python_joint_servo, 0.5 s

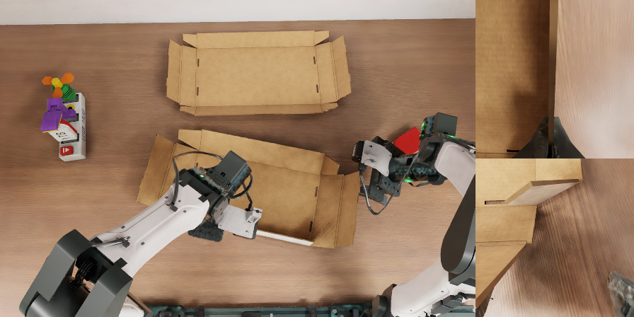R joints -17 105 56 -40 -38 -92, 316 -241 33, 19 59 -79, 96 -29 2, 90. L joints -37 91 52 -50 -1 65, 205 95 39, 1 1 -100, -97 22 -1, 3. Camera 33 30 886, 35 1 -94, -1 -100 -1
right.servo_j([-0.304, 1.830, 0.983, -0.706, -0.669, -1.598])
right.gripper.move(0.090)
left.servo_j([-0.644, 1.581, 0.902, -0.866, -0.023, 1.133])
left.gripper.move(0.003)

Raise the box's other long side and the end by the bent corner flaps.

right.servo_j([-0.218, 1.911, 1.093, -0.809, -0.628, -1.703])
left.servo_j([-0.639, 1.611, 0.898, -0.859, -0.019, 1.129])
left.gripper.move(0.000)
